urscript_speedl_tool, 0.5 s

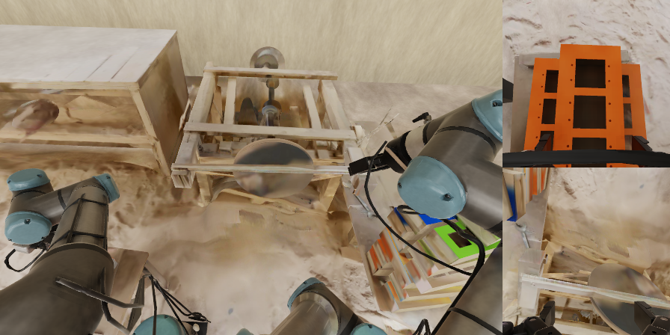R 299 446 413, -14 86 48, -97 -2 -25, 87. L -568 758 302, -8 96 -25, -98 -3 19, 88. Camera 896, 1 73 68, 100 -1 0

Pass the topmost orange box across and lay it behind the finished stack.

speedl(in_tool([-0.012, 0.051, -0.017, -0.13, -0.01, -0.19]), a=5) # right
rq_move(0) # right
speedl(in_tool([-0.009, -0.001, 0.034, 0.00, 0.00, 0.00]), a=5) # left
rq_move(6) # left
